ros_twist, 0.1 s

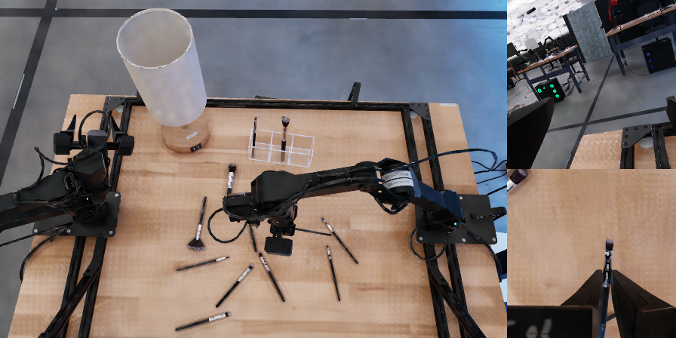R -38 -53 71, -1 -22 -98, 99 -15 2, 5. L 189 437 192, 97 22 -1, 20 -90 -39, 80. Camera -326 35 1025, 42 0 -91, 2 -100 1

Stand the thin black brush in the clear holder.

right_twist: {linear: {x: 0.208, y: 0.041, z: 0.070}, angular: {x: 0.68, y: -0.66, z: -0.68}}
right_gripper: {position: 0.000}
left_twist: {linear: {x: 0.000, y: 0.000, z: 0.000}, angular: {x: 0.00, y: 0.00, z: 0.00}}
left_gripper: {position: 0.080}
